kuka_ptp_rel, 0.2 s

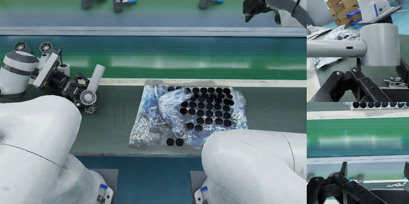R joints -4 -62 -8 -160 -2 126 -8, 347 -274 396, 47 2 -88, 2 100 3, 88. L joints -104 -64 136 -111 -4 88 -18, 334 253 58, -46 -88 -11, -80 46 -39, 58. Camera -123 -9 717, 56 2 -83, 2 -100 -1

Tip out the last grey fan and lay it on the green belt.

L: PTP_REL {A1 -0.05, A2 -0.02, A3 0.01, A4 0.02, A5 -0.03, A6 0.02, A7 0.01}
L: GRIP(17.9)
